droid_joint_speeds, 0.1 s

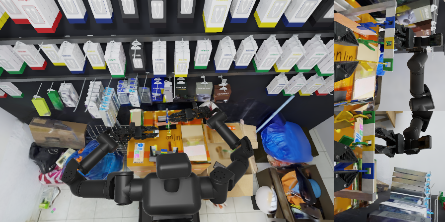R joints -52 -47 53 -90 -52 8 63, 476 -12 164, -10 97 -23, 99 11 0, 16. L joints -16 73 -30 -124 56 8 -40, 379 87 148, 17 -95 -26, -98 -18 0, 30. Camera -81 25 1275, 48 -1 -88, -1 -100 0

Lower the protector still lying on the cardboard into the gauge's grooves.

[0.06, -0.38, -0.06, -0.23, -0.08, 0.06, 0.01, 0.84, 0.00, 0.00, 0.00, 0.00, 0.00, 0.00, 0.00, 0.71]
